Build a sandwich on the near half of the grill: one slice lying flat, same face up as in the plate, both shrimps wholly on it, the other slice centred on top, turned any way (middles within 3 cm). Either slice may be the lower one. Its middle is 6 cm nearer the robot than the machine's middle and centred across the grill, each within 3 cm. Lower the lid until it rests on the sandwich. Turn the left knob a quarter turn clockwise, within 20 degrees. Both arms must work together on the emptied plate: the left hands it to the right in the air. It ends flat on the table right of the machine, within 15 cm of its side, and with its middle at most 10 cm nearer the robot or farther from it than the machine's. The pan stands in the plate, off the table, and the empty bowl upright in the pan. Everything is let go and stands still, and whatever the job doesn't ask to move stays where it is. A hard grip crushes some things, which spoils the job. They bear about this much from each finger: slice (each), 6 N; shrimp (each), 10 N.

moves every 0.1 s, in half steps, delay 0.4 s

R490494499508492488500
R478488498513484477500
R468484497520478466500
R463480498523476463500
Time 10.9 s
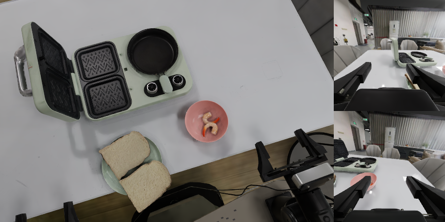C574 R565646277468511594594493533084 L428642236475505597597502525084

R461478499524476461500
R461480499524476461500
R459478498524476461500
R456476495525474464500
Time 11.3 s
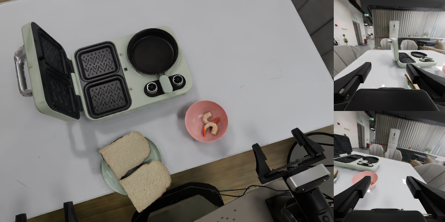C574 R561645277460509591588477541084 L428642236475505597597502525084

R454478495525472466500
R452480494523472465500
R452482494523472465500
R452484494525472466500
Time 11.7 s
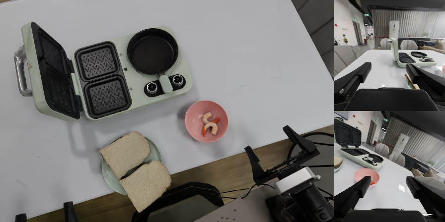C574 R555644277450510586575454548084 L428642236475505597597502525084

R450488494524470467500
R448490493523470469500
R446492491522468469500
R445494488521468471500
